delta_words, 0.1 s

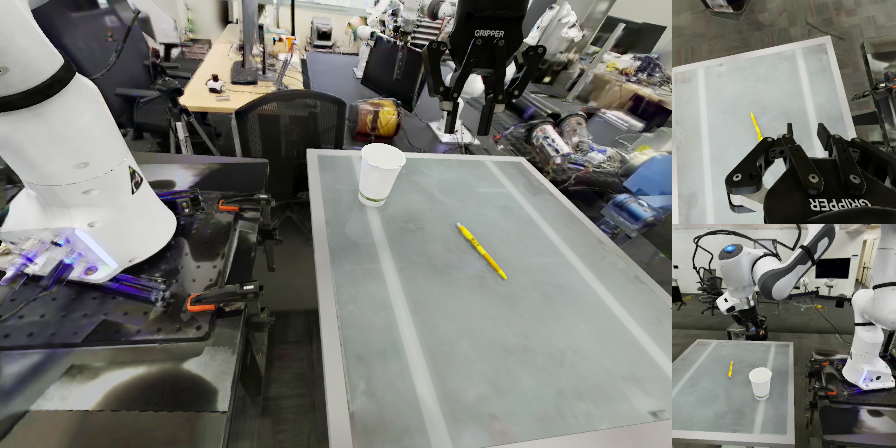R 189 147 334, 5 88 -47, -99 9 6, 41. Camera 390, 8 72 69, 99 -11 0

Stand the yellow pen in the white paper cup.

R right 78 down 58 away 29 tipnear 3 ccw 19 tipleft 4 open 1
